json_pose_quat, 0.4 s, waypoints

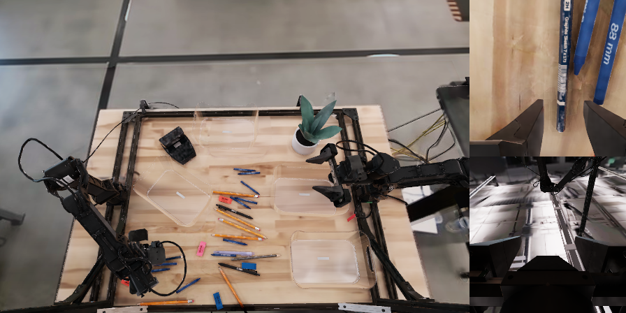R -13 -205 273, -7 96 29, -99 -9 6, 80. L -228 329 31, 0 9 -100, -99 -17 -2, 27. Camera -307 7 1033, 42 1 -91, -1 -100 -2
{"right": {"position": [-0.013, -0.205, 0.273], "rotation": [0.528, -0.424, 0.420, 0.604], "gripper": 0.080}, "left": {"position": [-0.228, 0.329, 0.031], "rotation": [0.036, -0.763, 0.644, 0.030], "gripper": 0.027}}

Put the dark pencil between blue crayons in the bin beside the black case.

{"left": {"position": [-0.228, 0.328, 0.023], "rotation": [0.035, -0.764, 0.644, 0.030], "gripper": 0.020}}
